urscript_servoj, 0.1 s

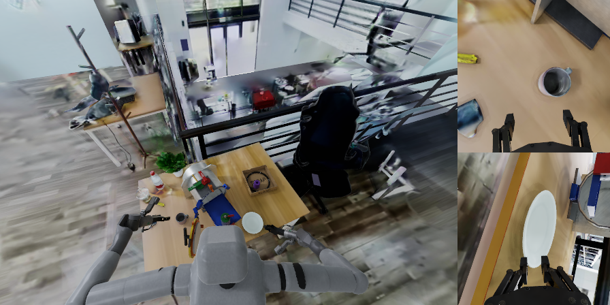R joints -9 73 -38 -89 -60 -30 -28, 313 -261 45, 42 76 -49, 24 43 87, 19. L joints -88 100 104 -106 -83 46 -16, 364 421 160, 43 -28 -86, -25 -95 18, 69. Camera -65 -12 1292, 65 0 -76, -2 -100 -1
servoj([-0.1645, 1.2732, -0.6680, -1.5525, -1.0434, -0.5168, -0.4800]) # right
rq_move(188) # right
servoj([-1.5294, 1.7429, 1.8204, -1.8546, -1.4454, 0.7977, -0.2713]) # left
rq_move(12) # left

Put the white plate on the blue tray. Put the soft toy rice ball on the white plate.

servoj([-0.1653, 1.2746, -0.6690, -1.5472, -1.0477, -0.5167, -0.4817]) # right
servoj([-1.5107, 1.7261, 1.8542, -1.7912, -1.4809, 0.7772, -0.1994]) # left
rq_move(9) # left
